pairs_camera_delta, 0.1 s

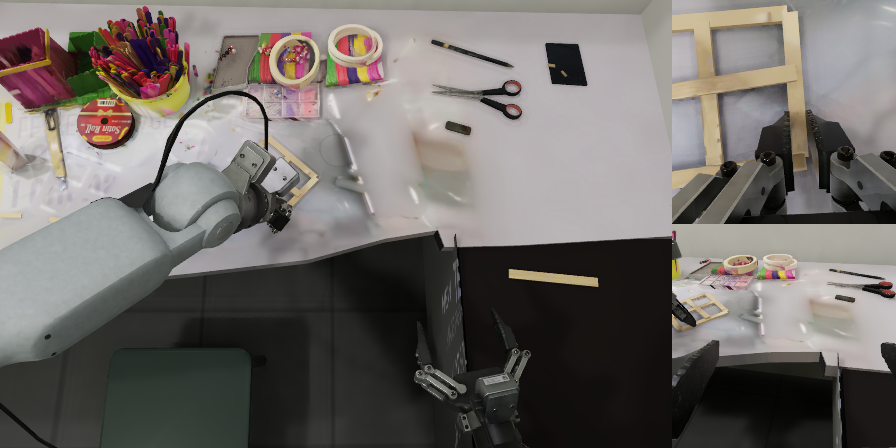R 159 122 705, -18 -82 55, 98 -15 9, 100. L -85 -28 892, 24 0 97, 75 63 -18, 10. Camera 854, 4 -31 -95

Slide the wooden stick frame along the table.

L: position x=+8 y=-10 z=+4 rotation rx=+0.3 ry=-2.8 rz=-7.0 grip=-10
